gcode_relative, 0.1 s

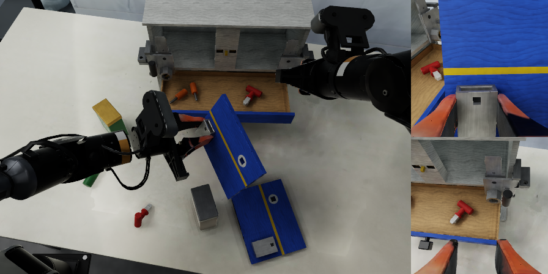R 376 -134 280, 60 24 -76, 21 -97 -14, 36. L 290 41 193, 49 -81 -33, -87 -48 -9, 32. Camera 6 -3 704, 47 6 -88, 14 -99 1

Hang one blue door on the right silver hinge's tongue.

T1 G91 G1 X-16.5 Y12.0 Z0.1 A1.6 B1.0 C3.3 S36.2
T2 G91 G1 X0.0 Y0.0 Z0.0 A0.0 B0.0 C0.0 S18.3
